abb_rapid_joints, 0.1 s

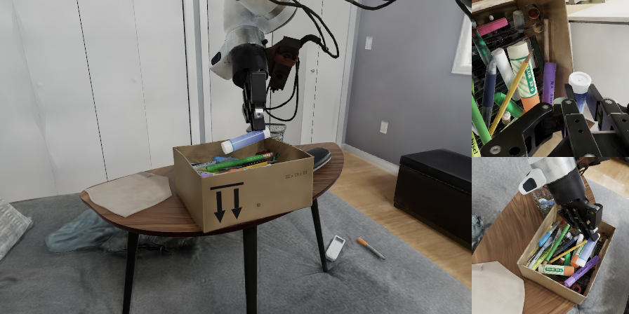R joints 9 39 7 -63 23 67 -49, 534 252 165, -61 28 -74, -70 25 67, 19. Camera 36 595 309, 82 -48 -32, -52 -86 -4
MoveAbsJ [8.8,39.0,6.6,-62.8,23.3,67.1,-49.5], vmax, fine, tool0;
g_MoveTo 19.4;

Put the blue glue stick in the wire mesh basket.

MoveAbsJ [11.3,43.4,5.7,-49.2,14.1,63.7,-53.3], vmax, fine, tool0;
g_MoveTo 0.2;
